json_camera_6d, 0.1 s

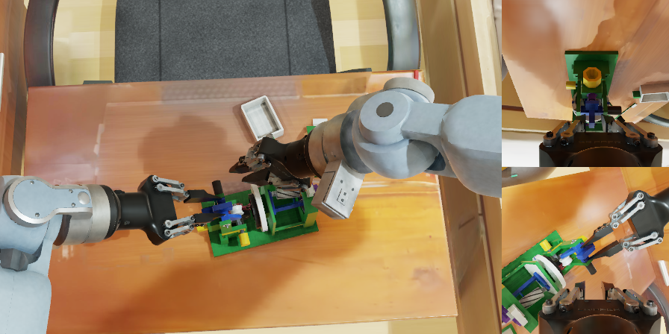R -14 11 1004, -59 15 79, -73 -51 -45, 24. L -49 58 1017, 77 0 63, -24 -92 30, 24. Camera 1099, 0 -31 -95
{"right": {"position": [-0.014, 0.011, 1.004], "rotation": [-0.332, 0.848, -0.413, -0.733, -0.507, -0.453], "gripper": 0.024}, "left": {"position": [-0.049, 0.058, 1.017], "rotation": [-0.586, 0.385, 0.713, -0.242, -0.923, 0.300], "gripper": 0.024}}

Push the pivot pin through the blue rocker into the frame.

{"right": {"position": [-0.010, -0.005, 1.002], "rotation": [-0.479, 0.763, -0.434, -0.656, -0.639, -0.401], "gripper": 0.024}, "left": {"position": [-0.049, 0.059, 1.017], "rotation": [-0.587, 0.385, 0.713, -0.242, -0.923, 0.299], "gripper": 0.024}}
